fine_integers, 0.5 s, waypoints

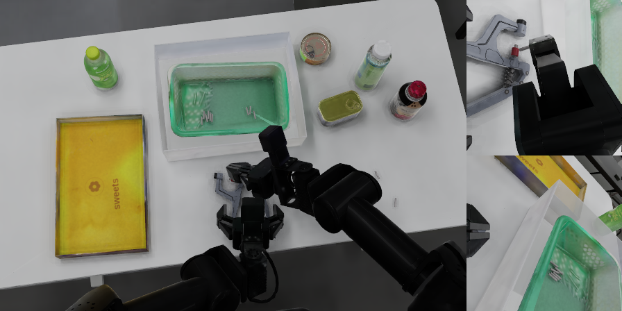R 479 -2 55, 37 71 -60, 61 -67 -42, 3. L 404 -32 21, 76 -5 -64, -7 -100 -1, 105. Camera 144 24 1368, 27 -2 -96, -7 -100 0
47860,-165,5474,-22620,-6267,-7947,299,40433,-3224,2061,28227,-1028,13179,10547

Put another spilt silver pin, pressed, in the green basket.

48575,1387,5274,-22227,-6275,-8189,0,40603,-3638,2061,28170,-930,13144,10632
